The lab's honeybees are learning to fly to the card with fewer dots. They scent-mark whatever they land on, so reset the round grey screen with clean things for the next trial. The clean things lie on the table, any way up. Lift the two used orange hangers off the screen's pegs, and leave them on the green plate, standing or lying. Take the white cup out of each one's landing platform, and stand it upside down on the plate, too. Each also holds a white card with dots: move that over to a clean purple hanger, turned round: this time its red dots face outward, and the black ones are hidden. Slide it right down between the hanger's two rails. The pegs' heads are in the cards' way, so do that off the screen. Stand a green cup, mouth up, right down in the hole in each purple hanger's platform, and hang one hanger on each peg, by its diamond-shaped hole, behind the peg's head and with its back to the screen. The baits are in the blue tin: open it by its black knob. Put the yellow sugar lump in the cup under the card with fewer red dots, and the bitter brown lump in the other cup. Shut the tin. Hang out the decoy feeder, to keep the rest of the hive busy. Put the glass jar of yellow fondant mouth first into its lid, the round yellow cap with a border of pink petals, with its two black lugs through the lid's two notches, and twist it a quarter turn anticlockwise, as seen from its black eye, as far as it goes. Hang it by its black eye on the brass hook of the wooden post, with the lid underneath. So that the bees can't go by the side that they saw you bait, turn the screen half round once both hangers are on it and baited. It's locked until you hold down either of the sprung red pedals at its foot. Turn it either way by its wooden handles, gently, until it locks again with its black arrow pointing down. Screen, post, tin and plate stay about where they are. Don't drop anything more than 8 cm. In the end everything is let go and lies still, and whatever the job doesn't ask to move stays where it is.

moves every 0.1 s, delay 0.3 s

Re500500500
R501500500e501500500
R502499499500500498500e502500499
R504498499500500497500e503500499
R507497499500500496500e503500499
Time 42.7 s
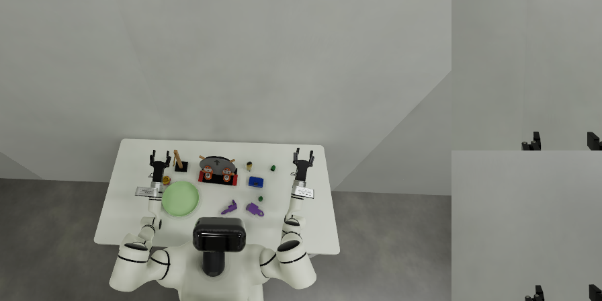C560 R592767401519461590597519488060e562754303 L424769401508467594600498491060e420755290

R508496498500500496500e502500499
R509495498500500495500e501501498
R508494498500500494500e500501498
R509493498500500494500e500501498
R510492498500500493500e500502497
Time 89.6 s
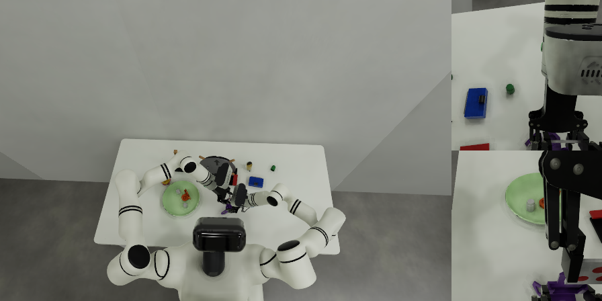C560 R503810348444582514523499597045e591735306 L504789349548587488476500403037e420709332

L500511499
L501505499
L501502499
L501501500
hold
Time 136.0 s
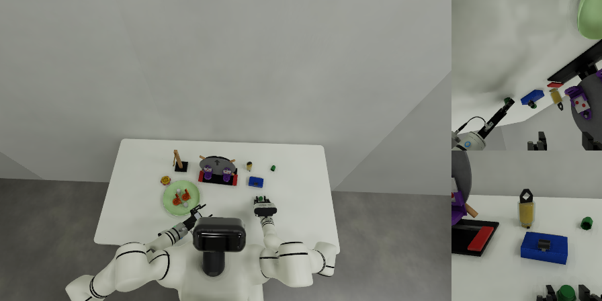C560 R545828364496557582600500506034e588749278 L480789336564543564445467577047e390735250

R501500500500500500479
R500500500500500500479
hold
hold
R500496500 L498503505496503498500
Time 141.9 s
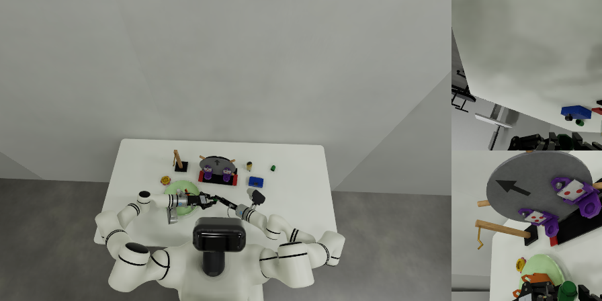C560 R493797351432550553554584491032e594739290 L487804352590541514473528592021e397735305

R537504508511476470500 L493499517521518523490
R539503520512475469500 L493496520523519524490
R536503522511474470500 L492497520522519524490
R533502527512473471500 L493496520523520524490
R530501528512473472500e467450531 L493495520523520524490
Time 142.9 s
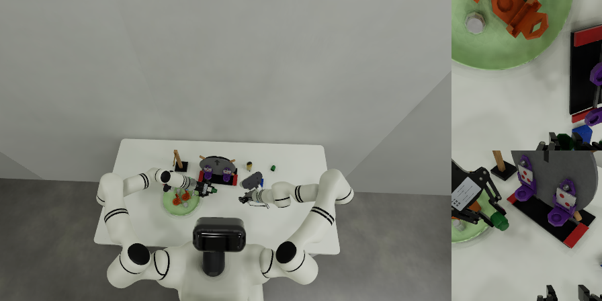C560 R522802357465589529576509564032e587692325 L482803366554583514530466589021e405703327

R514505511503486487500 L498498509512511512490
R514505511503486487500 L498496511512511512490
R514505512504487487500 L498496511512512512490e517488506
R518508516505480480500 L497496514517515517490e518495505
R525510521506474474500 L496498515521518522490
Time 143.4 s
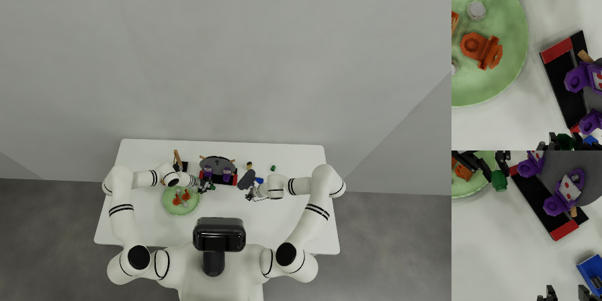C560 R530804363481594528557487581032e581691329 L480803371539589524552457574021e414695332

R525511523506471473500e481518510 L499496518524521523490
R524511523505470473500 L497498518523520523490e517520504
R524512524505470473500 L496500517523520524490e515529503
R523512525505469473500e489529504 L496501516522518523490
R523514525504470473500 L497504514522518522490
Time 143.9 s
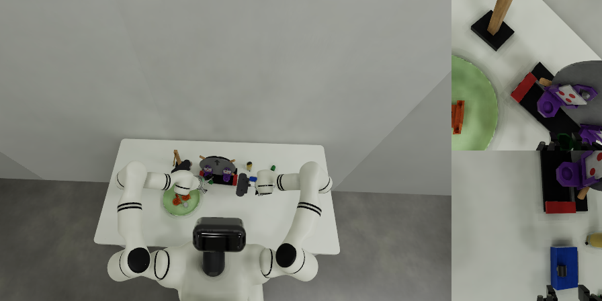C560 R543809374508593535503465594032e573696333 L478801380518585549584461538021e425696334

R523515524503470473500 L498505515523519522490e506548492
R521515526502469473500 L498509509519515519490
R521516526502469473500 L497511504514510514490
R516515522502474477500e504535490 L499509502510508510490
R511514517501479482500 L498508500506505506490e492527487
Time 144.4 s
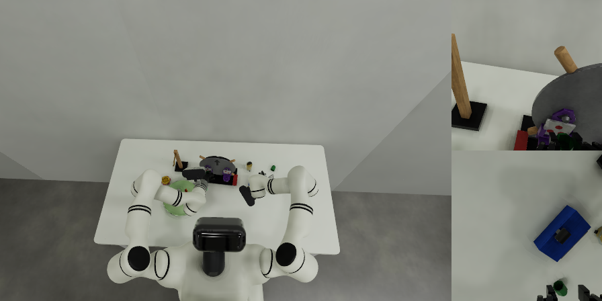C560 R555814388528581552436476573032e568709334 L476802389508564576600491497021e430713333

R506510512500486488500 L499504499503502503490
R503507509500490492500 L499502499
R500504504500495496500e504511495
R501503500e504507496 Le494507495
R502502499 Le493507495
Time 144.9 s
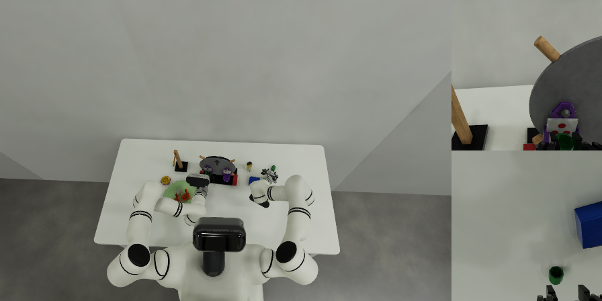C560 R560819398531571564411499545032e568721331 L476805389509556582599502488021e428725328

L498501500
hold
hold
hold
hold
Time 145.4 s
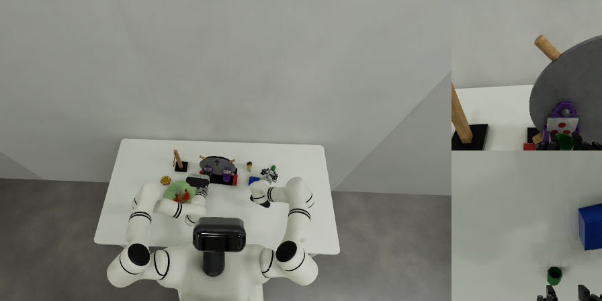C560 R560819398531571564410499544032e568723330 L476805389508556582599502488021e427727327

hold
hold
hold
L500504499500500500508
L501508499
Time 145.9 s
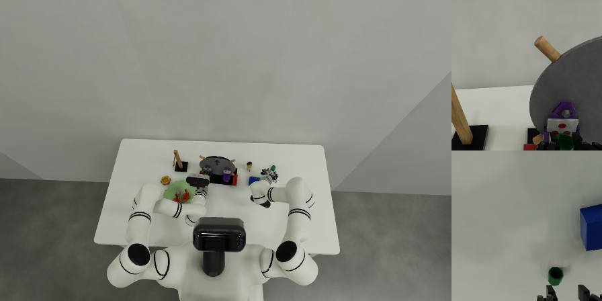C560 R560819398531571564410500544032e568723330 L476805389508556582599502488021e427728326

L501508499
L501505499e491516488
L500504499e488518485
L498506498
L500505499
L501503500
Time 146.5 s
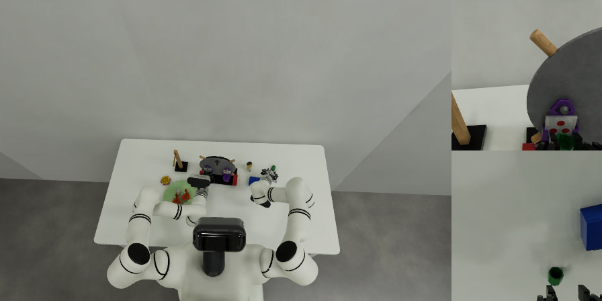C560 R560819398531571564410500544032e568723330 L476807389508556582599502488022e426731324

L500502499e494511490
Le494510490
hold
hold
hold
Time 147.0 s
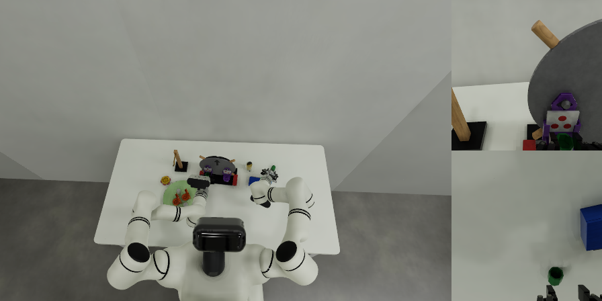C560 R560819398531571564410500544032e568723330 L476808389508556582599502488022e424735321

hold
hold
R501505503 L501500500500500500514
R503510506 L500500500500500500507
R503519509 L499499499
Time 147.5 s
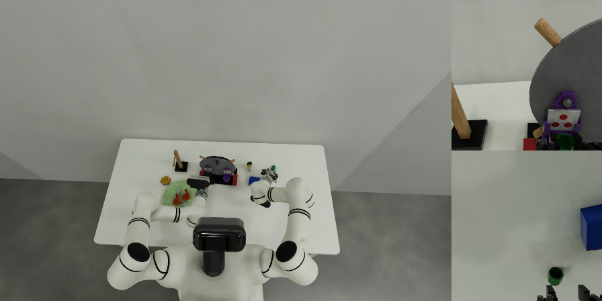C560 R560819398531571564410500544032e568724330 L476809389508556582599502488022e423736320

R503524511e495526488 L499498497e493510489
R501521508e496526486 L498491489e489512486
R501519503 L497488478
R499512503 L498491485
R497507502 L496498497
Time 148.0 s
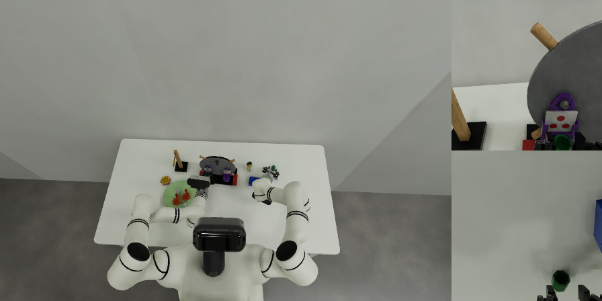C560 R564826403532570564410500544032e566729327 L476807387509556582599502488029e422738318

R497504500e500509494 L497500501e497505494
R497502499e502508494 L498500501e497505494
R500503497
R499502498
R498501499
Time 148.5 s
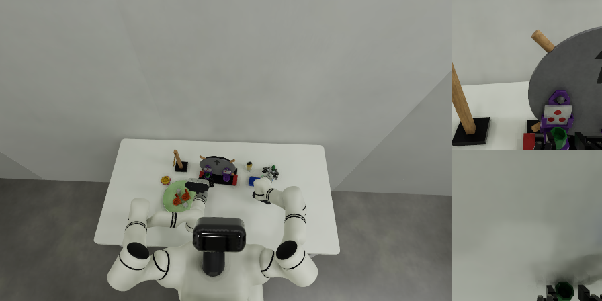C560 R564829405531570564410500544032e565734325 L475805383508556582599502489029e420740315

R498500500
hold
hold
hold
hold
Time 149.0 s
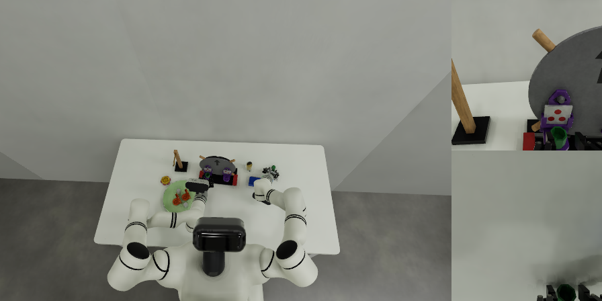C560 R564830404531571564410500544032e565735324 L476805383508556582599502488029e419740315

hold
R500500500500500500467 L500500500500500500526
R500500500500500500467 L500500500500500500526
R500500500500500500479 L500500500500500500518
R500500500500500500480
R500500500500500500480
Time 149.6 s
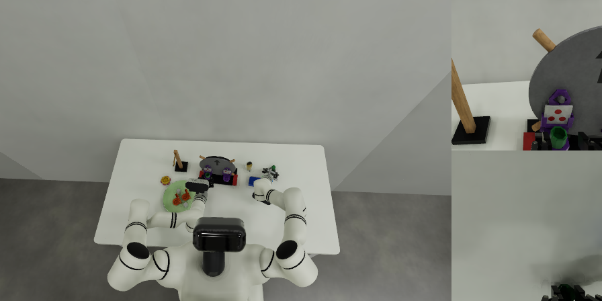C560 R564830404531571564410500544021e565735324 L475805383508556582599502488051e419740315

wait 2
R500496500 L488503499497498500500
R500492500 L476505498494495499500
R502484501 L458507497491492499500
R503478502e515493499 L449507495490491499500e468492490
R497476495502510509490e518495496 L443507494489489499500e466491487
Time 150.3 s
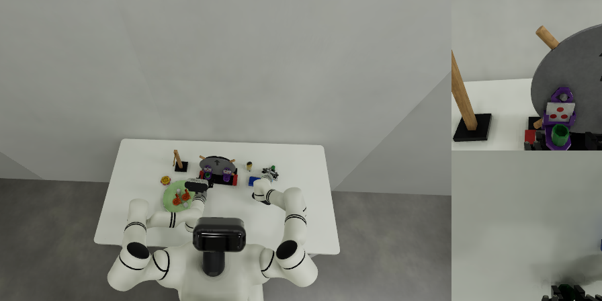C560 R563829404531571564410500544021e567734324 L471806383506560580600501491055e416739314

R494479485504521519490 L444508493489488498500
R483480481505527526490 L444508494489489498500
R478480480506530528490 L444509495489490499500
R470483481506531530490 L444510496489490499500
R468486481505531530490 L445511497489489499500
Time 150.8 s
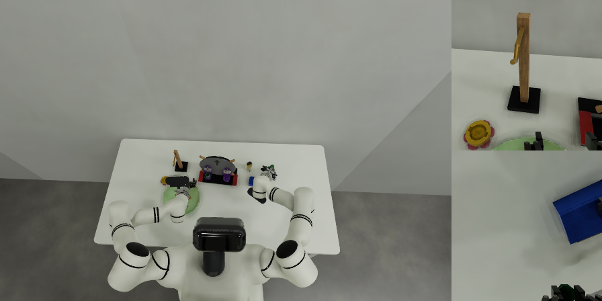C560 R558818400528575560427476564021e572733323 L446810380495574567600498509055e402733311

R464488482506530530490 L454513500490490499500
R463489483506530531490 L464514503492492499500
R461490483506529531490 L480511506496495499500e500500500
R461490484506529531490 L489508506497497499500e503503501
R458492485506529531490e482520486 L499506502
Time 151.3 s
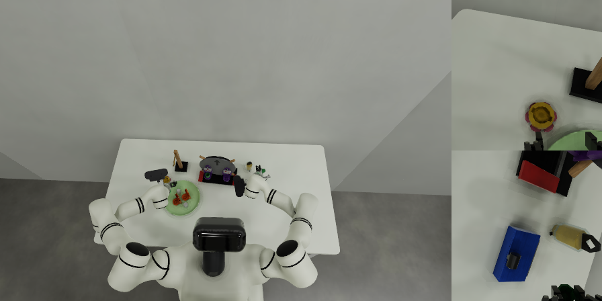C560 R541809392518580557497442582021e571739318 L422817379487585550597500525055e394726310

R458493486506530531490e479519486
R457493487506529531490 L502500501
R457494487507529531490
R456497489507529531490
R454498490507529532490e470512484
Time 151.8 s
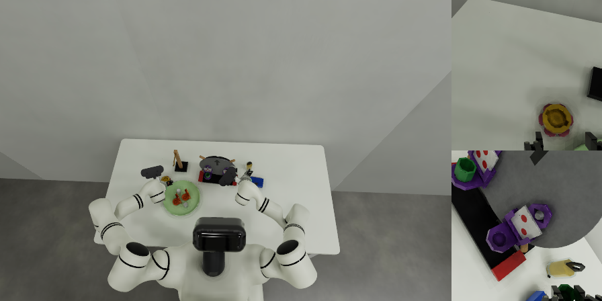C560 R521804386506578562570452553021e562749311 L419819381486587548596500528055e394726310

R461503495505524527490e477505493
R470505501505518520490
R482506504504513513490
R488506504502507508490e497496507
R496503504501503504490e501496507
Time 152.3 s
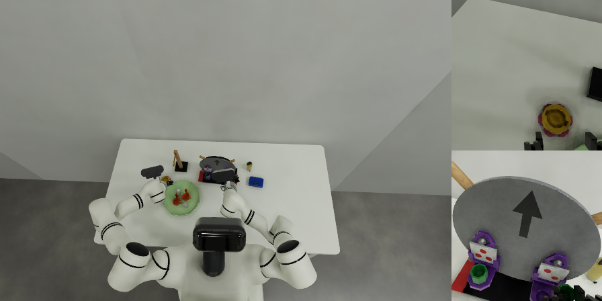C560 R503804384501571570600494505021e550755304 L419819381486587548596500527055e394726310

R500500503
hold
hold
hold
hold
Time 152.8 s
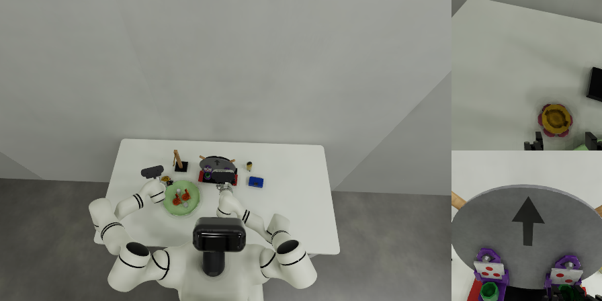C560 R501805385500570572600501499021e548754305 L419819381486587548596500527055e394726310

R499504500501500500508
R499508500
R501508500e505495509
R500505500e506492514
R503502502
R503503501
R501504500e504492512
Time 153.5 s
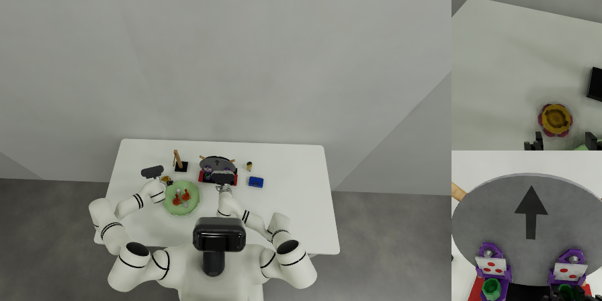C560 R500808385499569572600502499021e549753307 L419819381486587548596500527055e394726310

R501504500e504490515
R503501503
R503500502
hold
hold
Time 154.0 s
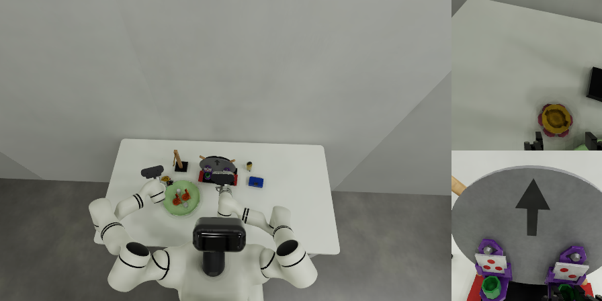C560 R500809385500569572600501499021e550751311 L419819381486587548596500527055e394726310

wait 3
R501500500500500500514
R501500500500500500510
R500499498500500500506
R499498497e503491511
R500490489e505490513
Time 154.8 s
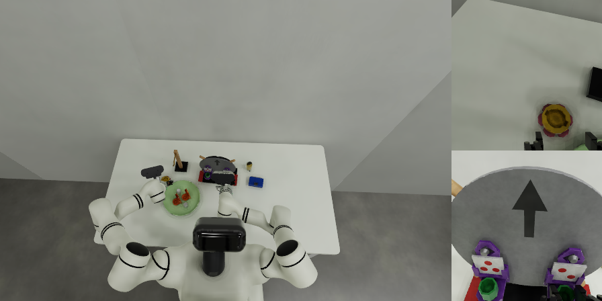C560 R500809385500569572600501499031e551750312 L419819381486587548596500527055e394726310

R501480485
R515482482496501500500
R530487482490503500500
R552496493487507500500e535486510
R560505499485507500500e543483508
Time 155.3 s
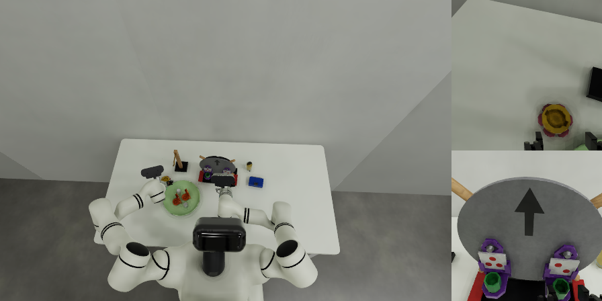C560 R501804378499571570600501500031e555747315 L419819381486587548596500527055e394726310

R566511507485508500500
R562516508484508501500
R550520509486506500500
R538520510490505500500
R520517507493504501500
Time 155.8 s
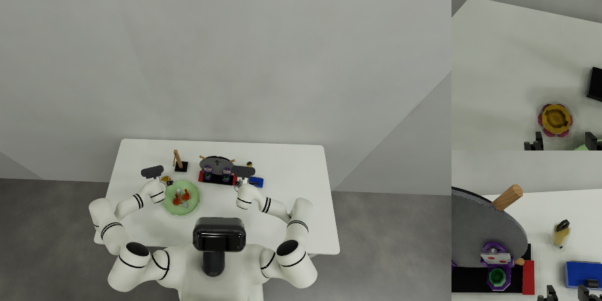C560 R528807377505587548599501488031e570741317 L419819381486587548596500527055e394726310

R511513506495503501500
R502506504
R499501502
hold
hold
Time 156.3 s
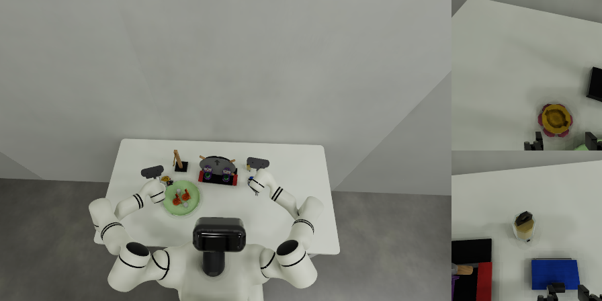C560 R539814380507593537598500483031e575738317 L419819381486587548596500527055e394726310

hold
R500508503
R500516506
R500521505
R499521505
R500516503
R499510502
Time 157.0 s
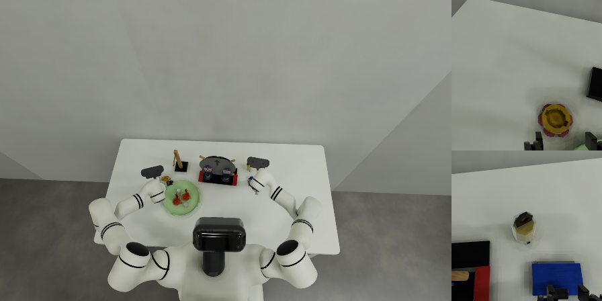C560 R540819382507593537598500482031e574739317 L419819381486587548596500527055e394726310

R499505501
R499502500
hold
hold
hold
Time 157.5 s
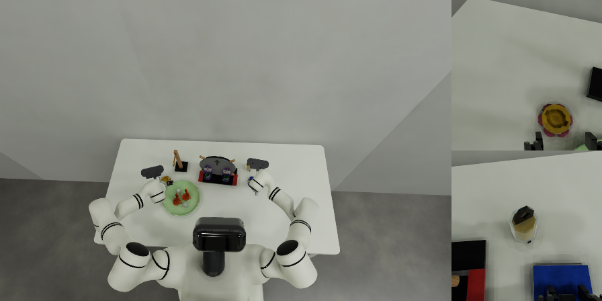C560 R540824383506593537598500482031e572740317 L419819381486587548596500527055e394726310

R500500500501500500494
R500500500501500500494
R500500499500500500487
R500500499500500500487
R499500499500500500487
R499500500500500500490
R500500500500500500494
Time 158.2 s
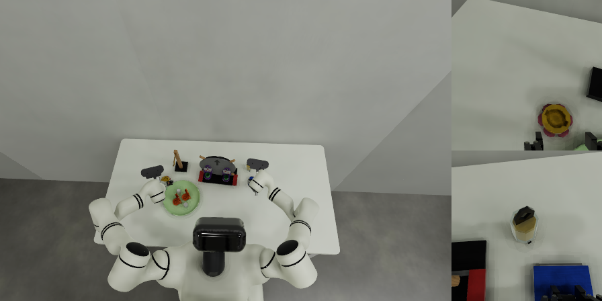C560 R540824383507592538598500483018e572741316 L419819381486587548596500527055e394726310

R500500500500500500494
R500497500500500500494
R501495501500500500504
R502491504
R503489507
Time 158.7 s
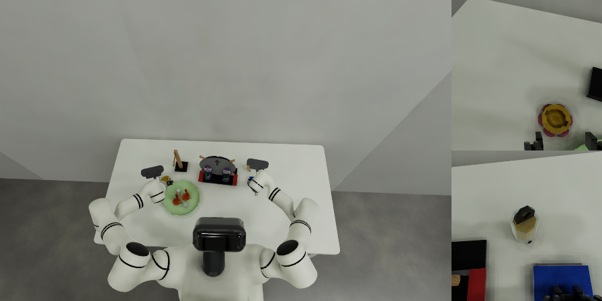C560 R539824383507592537598500483018e572740317 L419819381486587548596500527055e394726310

R503488510
R503488511
R504489513
R504491514
R504493516
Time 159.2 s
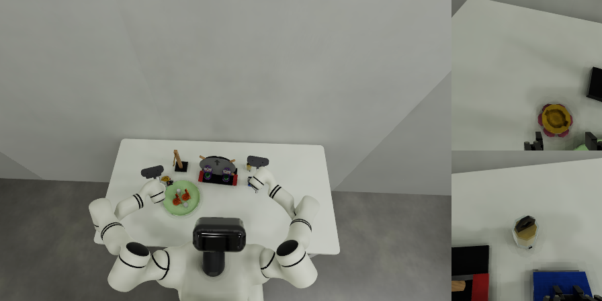C560 R540819386506593537599500483018e572738319 L419819381486587548596500527055e394726310

R504494517
R504497517
R504499516
R504502514
R503504513
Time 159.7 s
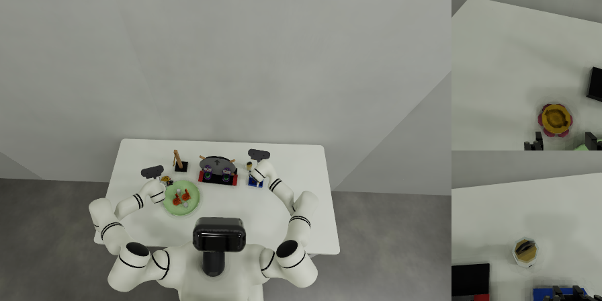C560 R541816393506592538599500483018e570735322 L419819381486587548596500527055e394726310

R502505511
R502506510
R501507508
R501506506
R500504503
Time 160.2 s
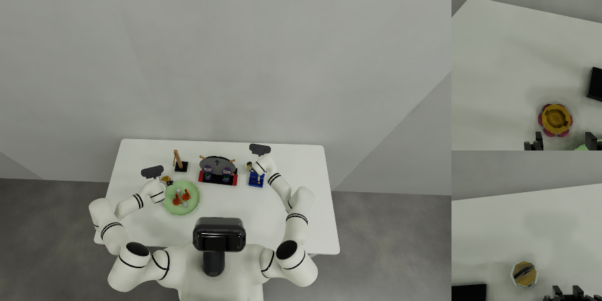C560 R543818400507592538599500483018e566733325 L419819381486587548596500527055e394726310

R500503501
hold
hold
hold
hold
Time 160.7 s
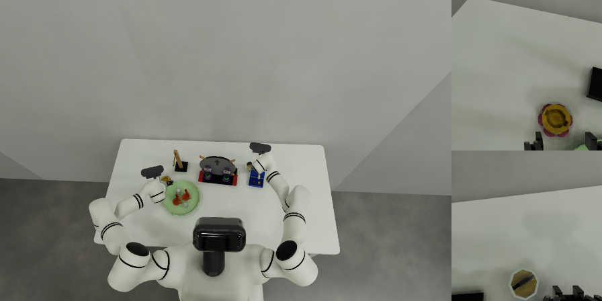C560 R543819402507592538599500483018e563732326 L419819381486587548596500527055e394726310

R499501499499501500514
R499500500500501500512
R499497500500500500509
R501496499
R502486495
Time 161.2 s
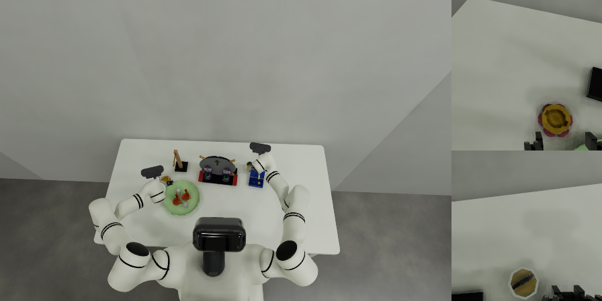C560 R543820402507593537598500482028e563732326 L419819381486587548596500527055e394726310

R501476492
R503479481506498499500
R506486470511497498500
R512504455513496497500
R513511452515496497500
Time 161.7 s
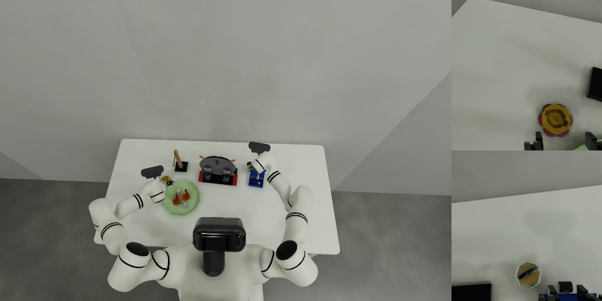C560 R540811398505591541599502484029e569734322 L419819381486587548596500527055e394726310

R510519456513497498500
R507518468511497498500
R503516483507498499500
R502513495505499500500
R501507501503499500500
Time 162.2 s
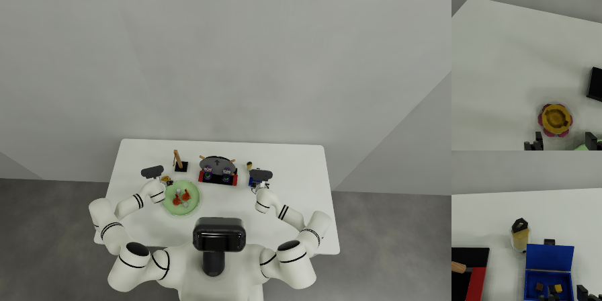C560 R543816377506579561600499492029e583744303 L419819381486587548596500527055e394726310

R501503499
hold
hold
hold
hold
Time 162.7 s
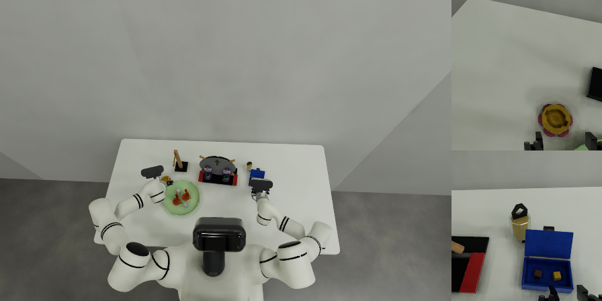C560 R544820376505576564600500493029e584747296 L419819381486587548596500527055e394726310

R501504506500499499494
R501507510500499500494
R501511515500498500489
R501514520500497500492
R501513519500497500495
R499511516
R498508511500499501500
R498507506
